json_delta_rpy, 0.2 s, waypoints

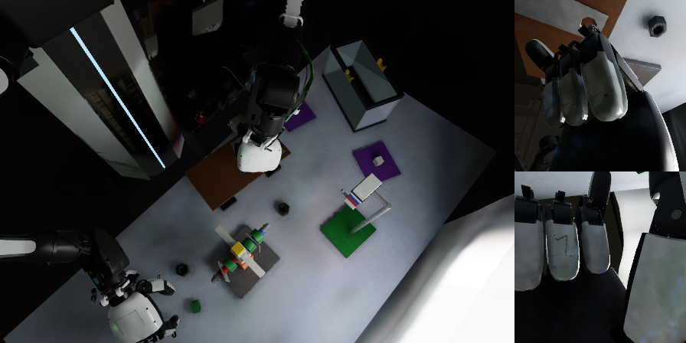R 424 -212 35, 34 70 -63, -90 44 1, 44, tips 39 102 69, 40 34 75, 23 74 8, 39 72 -5, 53 72 -17. L 233 151 153, -82 -29 -50, 57 -35 -74, 42, tips 29 -106 73, 31 -38 76, 19 -74 9, 32 -73 -5, 47 -73 -20. Camera 541 -50 857, -27 23 -93, 65 76 0

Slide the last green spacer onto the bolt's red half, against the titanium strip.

{"right": {"position": {"x": -0.4, "y": 0.1, "z": -0.2}, "rotation": {"roll": -0.3, "pitch": -0.2, "yaw": -0.1}, "grip": 0.50, "thumb": {"thumb_x": 0.1, "thumb_y": -0.6, "thumb_z": -0.1}, "index": {"index_x": 0.1, "index_y": 1.2, "index_z": -0.3}}, "left": {"position": {"x": 0.7, "y": 10.0, "z": 2.0}, "rotation": {"roll": -0.9, "pitch": 2.4, "yaw": 3.4}, "grip": 0.50, "thumb": {"thumb_x": 0.1, "thumb_y": 0.5, "thumb_z": -0.1}, "index": {"index_x": 0.0, "index_y": -0.5, "index_z": -0.1}}}
